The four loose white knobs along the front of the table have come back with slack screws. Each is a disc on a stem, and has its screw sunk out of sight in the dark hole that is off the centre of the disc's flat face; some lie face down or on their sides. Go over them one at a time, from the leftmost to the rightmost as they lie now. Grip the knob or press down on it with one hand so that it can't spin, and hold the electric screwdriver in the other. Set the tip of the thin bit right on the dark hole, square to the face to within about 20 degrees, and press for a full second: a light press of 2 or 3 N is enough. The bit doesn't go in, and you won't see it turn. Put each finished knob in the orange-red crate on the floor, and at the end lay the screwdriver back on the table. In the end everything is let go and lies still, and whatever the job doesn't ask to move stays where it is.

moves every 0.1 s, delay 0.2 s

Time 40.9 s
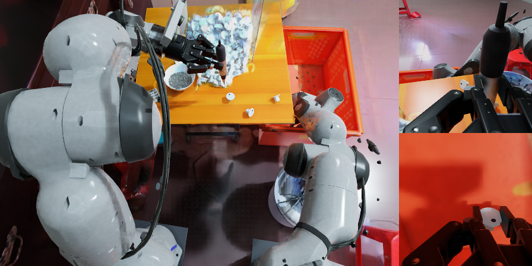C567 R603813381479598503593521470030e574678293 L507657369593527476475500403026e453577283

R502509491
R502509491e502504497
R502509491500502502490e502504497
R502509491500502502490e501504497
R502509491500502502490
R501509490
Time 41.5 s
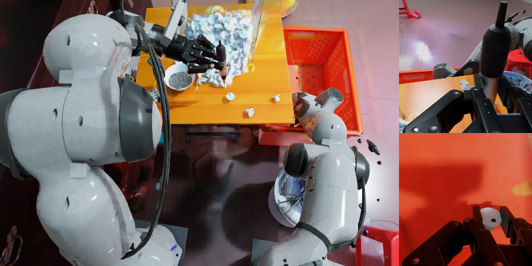C567 R603813381479598503593521469030e574679293 L507657369593527476475500403026e453577283

R500510490
R500510490
R500510490
R500510490
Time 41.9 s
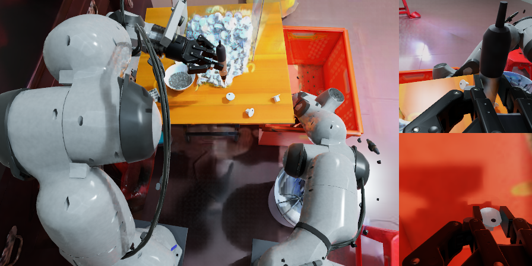C567 R603813381479598503593521468030e574679293 L507657369593527476475499403026e453577283

R500509490
R500509490
R501508491
R501507493
R501506494
R501505494
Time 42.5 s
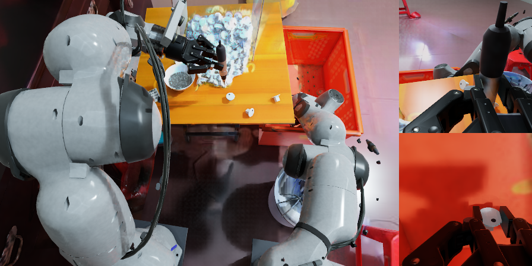C567 R603814380479598503592521468030e574679293 L507657369593527476475499403026e453577283

R501505494
R501505494
R501505494
R501505494
R501505494
R501504495
R501502497
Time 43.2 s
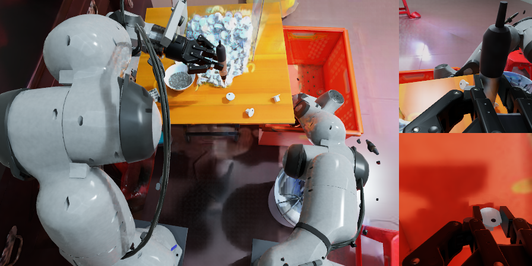C567 R603815379478598503592522468030e574679293 L507657369593527476475499403026e453577283

hold
hold
hold
hold
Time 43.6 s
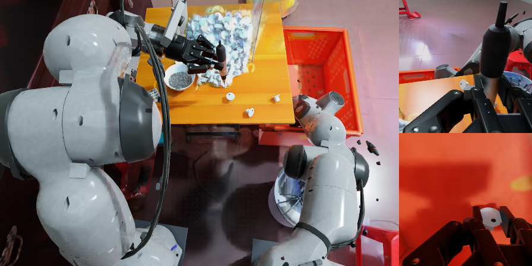C567 R603816378478597503592522468030e574680292 L507657369593527476475499403026e453577283

hold
R499499501500501500516
R499499501500501500516
R499499501500501500516
R499499501500500500509
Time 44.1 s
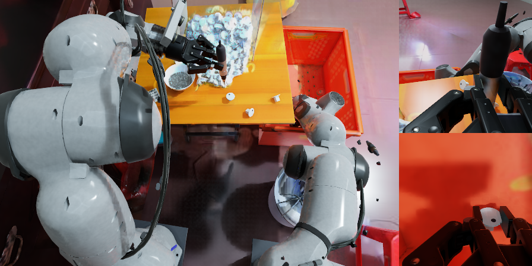C567 R603816378478597503592522468036e575680292 L507657369593527476475500403026e453577283

hold
hold
hold
hold
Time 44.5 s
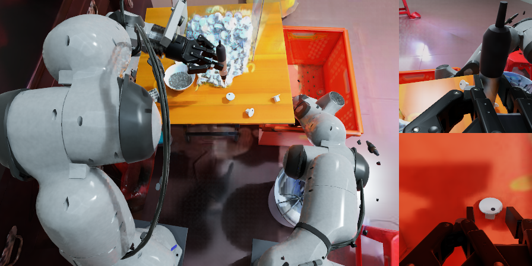C567 R603816378478597503592522468045e575679293 L507657369593527476475500403026e453577283

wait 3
R502495503
R504491505501499499500
R508481511503497499500
R511472516504495498500
R514464520506494497500
R516459522507494497500
R516455521507493497500
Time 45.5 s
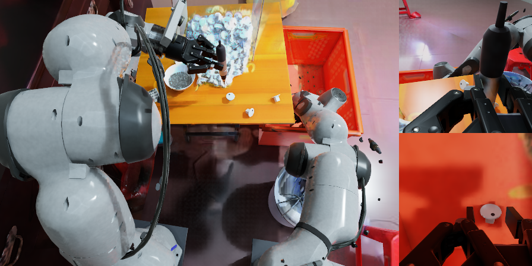C567 R606809384479598507594522473045e575675294 L507657369593527476475500403026e452577283

R515454519506492497500
R511445512506488497500
R508438505506485497500
R502425494505481497500
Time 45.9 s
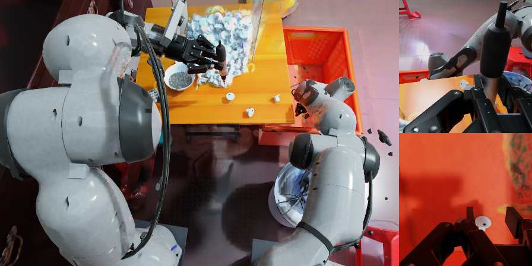C567 R611795392482598513596520482045e576664297 L507657369593527476475500403026e452577283

R497414484504478497500
R493406475503475496500
R490401469502473496500e490386488
R489400465502472496500e488390480
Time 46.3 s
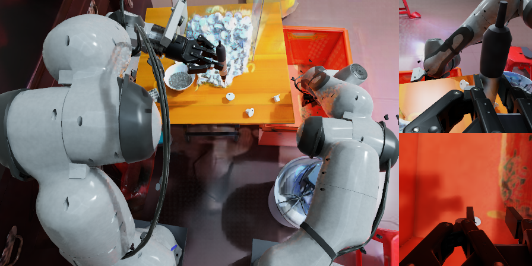C567 R613773396483597516598517504045e576643299 L507657369593527476475500403026e453577283

R488401463502472496500
R483404461502473498500
R479406460502473501500
R472408460503474505504
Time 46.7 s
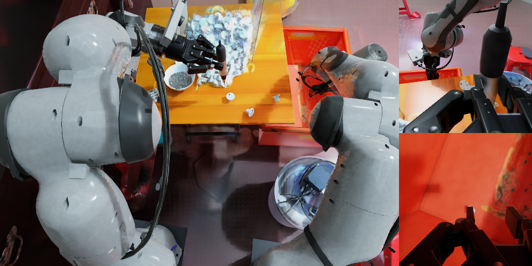C567 R610743392482597518594512533045e574616294 L507657369593527476475500403026e453577283

R468409461504474509500
R467410462505474511506
R467411464506475512500
R462419466507476512500
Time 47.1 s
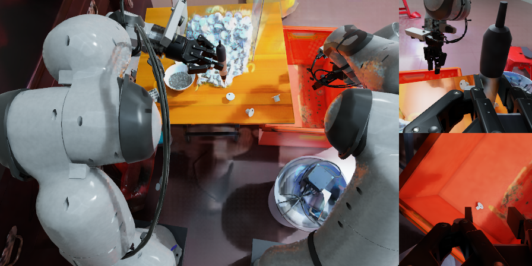C567 R601716385471594517580515558050e572596283 L507657369593527476475500403026e453577283

R456427469507477512500
R441447472508479511500
R429464475509480511500
R418480476510481510500
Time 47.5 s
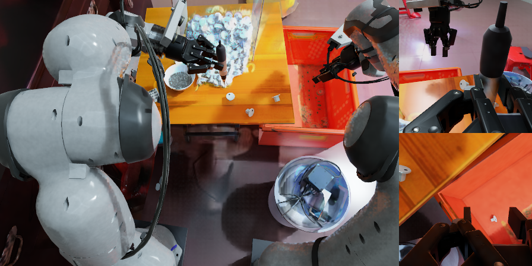C567 R588692378456588515561518577052e570583271 L507657369593527476475500403026e453577283

R413489476511482510500
R413492476511483509500
R415492478512485508500
R417492480513486507500
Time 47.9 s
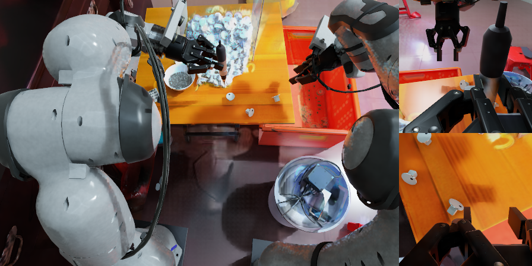C567 R559687373442581512540515590052e564577264 L507657369593527476475500403026e453577283

R418492482513486506500
R427497485512488505500
R437501488510490504500
R457510494507494502500
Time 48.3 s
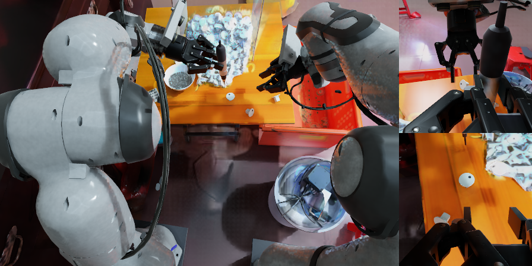C567 R528684366432573510520505598052e558574260 L507657369593527476475500403026e453577283

R474517499505498501500
R489518503503501500500
R497518507
R502515509
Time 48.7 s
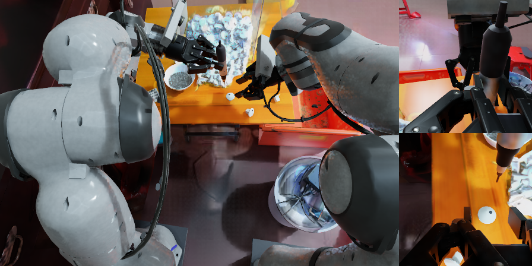C567 R517687363430571509514501599052e555573260 L507657369593527476475500403026e453577283

R503512510
R503509510
R503506510
R503505510
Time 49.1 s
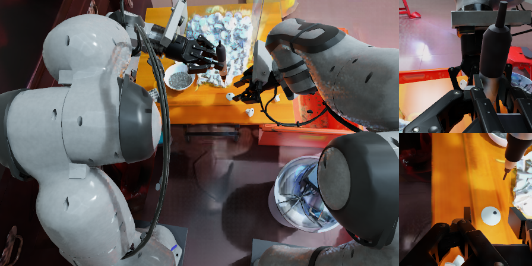C567 R516690363430571509514501599052e555574261 L507657369593527476475500403026e453577283

R503504510
R503504510
R503504510
R503504510
R503503508
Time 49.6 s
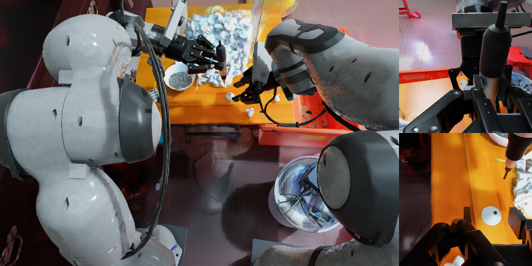C567 R516691363430571509514501599052e556574261 L507657369593527476475500403026e453577283

R502502507
R502500506
R501499505
R501498505
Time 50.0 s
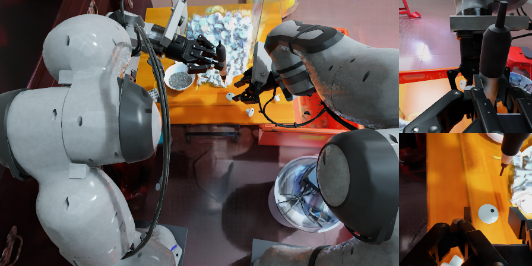C567 R517692364431571511516501599052e556574262 L507657369593527476475500403026e453577283

R501498505
R501498505
R501498505
R501498505
R501499504
R501500502
hold
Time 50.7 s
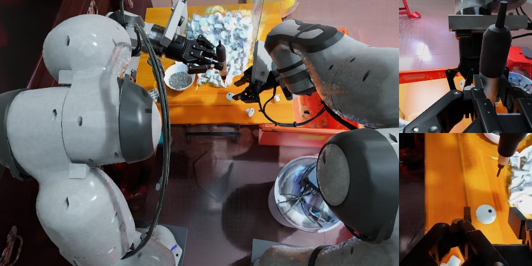C567 R517692365431571511516500599052e556574262 L507657369593527476475499403026e453577283

hold
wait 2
R498506501
R495512501
R492519501
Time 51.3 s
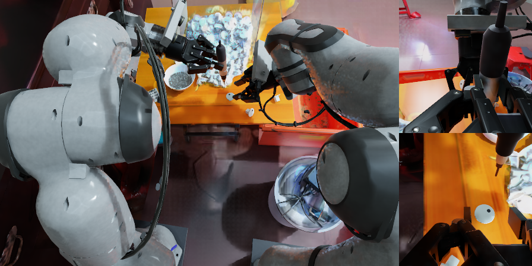C567 R517692366431571511516500599052e556575263 L507657369593527476475499403026e453577283

R490524502
R490524502
R490523503
R492517503
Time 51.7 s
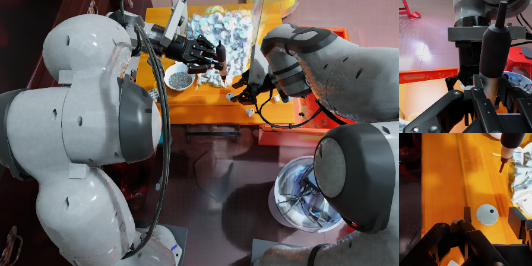C567 R514698365431571511517501599052e556576266 L507657369593527476475499403026e453577283

R494512503
R496507503 L502503500
R497503502 L503506500
R497501502 L508513499
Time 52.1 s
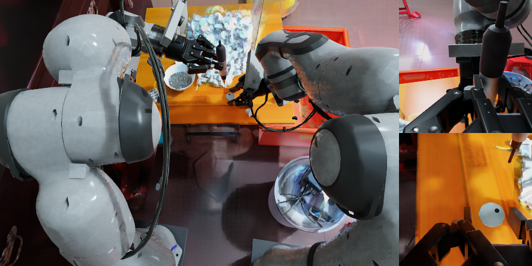C567 R513703366431571511517501599052e556579269 L507657369593527476475499403026e453577283

R497499501 L512520498
R497499501501499501460 L512524499
R498499501501499501460 L511526500
R498499501501499501460 L508523503
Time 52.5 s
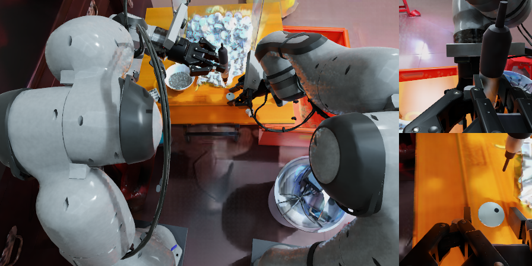C567 R513703366431571511517501599049e556579270 L509661367593528476476498403026e453577283

R498499500501499500460 L505519505503500498490
R498499500501499500469 L504514505503500498490
R498499499501500500470 L503510505503500498490
R499499500501500500470 L503507505503500498490
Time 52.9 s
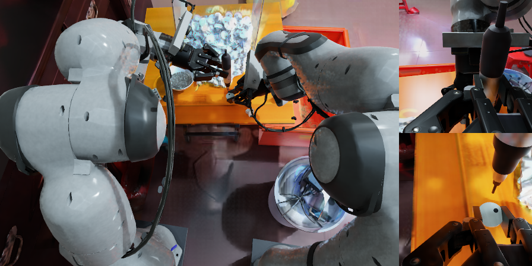C567 R513703366431571511516501599030e556579270 L511665367593528476476497403026e454578285

L503506505503500498490
L502506505503500498490
L502506504
L501505503
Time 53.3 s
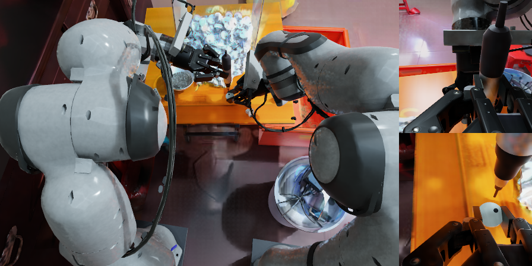C567 R512703366430571511516501599030e556579270 L511666367593528476476499403026e454578285

L501503503
L500502503
L500501503
R501500498 L500501502
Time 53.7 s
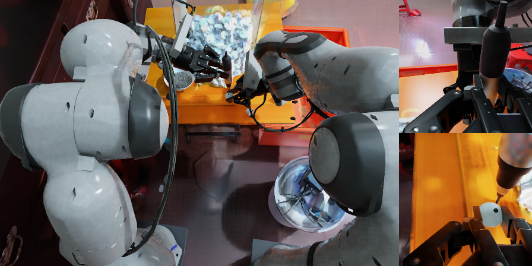C567 R512703367431571511516500599030e556579270 L511667367593527477476500403026e455579286

R501501498 L500500502
R500501497 L499500502
R500501497 L499500502
R500501497 L499500502
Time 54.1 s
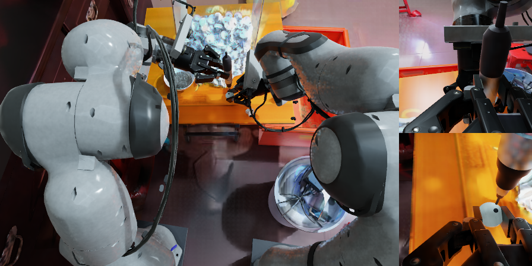C567 R512703367430571512516500599030e556579270 L511667368593527477476500403026e455579286

R500501497 L499500502
R500501497 L499500502
R500501497 L499500502
R500500498
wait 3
L500498499
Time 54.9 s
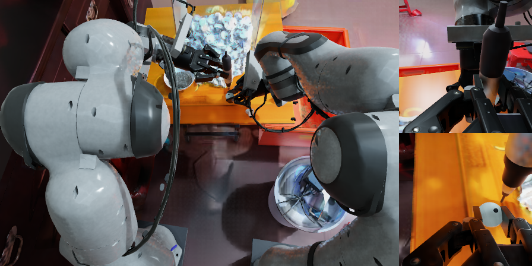C567 R512703366430571511516500599030e556579270 L511668368593528477476500403026e455580287

L500498499
L500502499
L499505500
L499506500
L500508500
L500508500
L500505500
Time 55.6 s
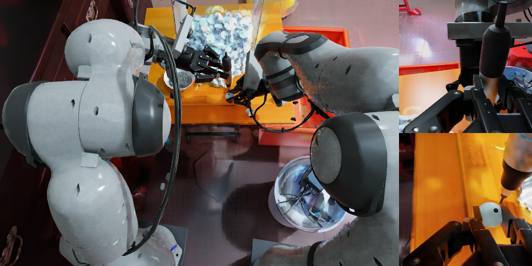C567 R512703366430571511516500599030e556579270 L511669368593528477476500403026e455580287

L500504500
L500504500
L500503500
L500503500
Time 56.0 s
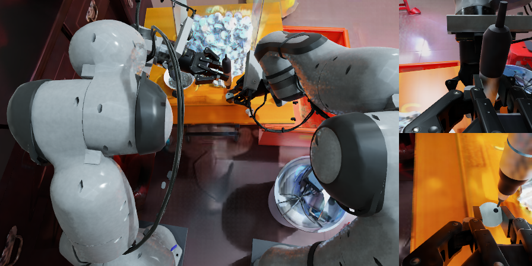C567 R512703366430571511516500599030e556579270 L511671368593528476476500403026e456581288

hold
hold
hold
hold
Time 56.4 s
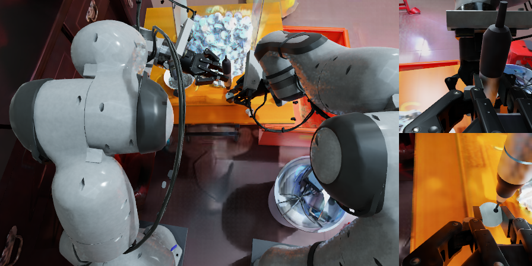C567 R512703367430571512516500599030e556579270 L511672368593528476476500403026e456581289

hold
L499498499
L499497498
L499502498
L499505498
L499508498
L499510498
L499508499
L499507499
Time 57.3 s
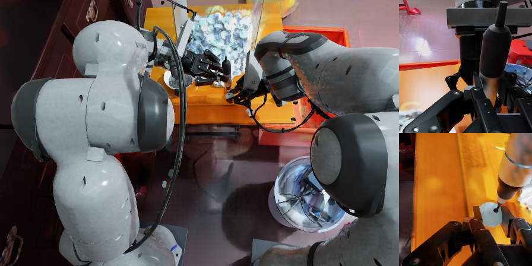C567 R512703366431571511516500599030e556579270 L511673368593528476475500403026e456582289

L499507499
L499507499
L499507499
L499507499
L499507499
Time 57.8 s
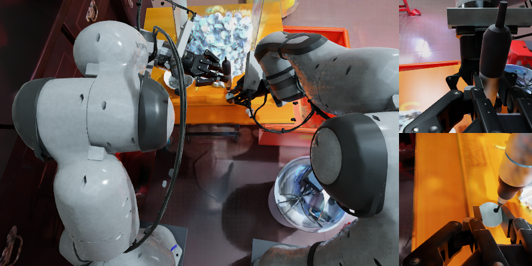C567 R512703366431571511516500599030e556579270 L511673368593527477476500403026e456582290

L499507499
L500507499
L500506499
L500506499
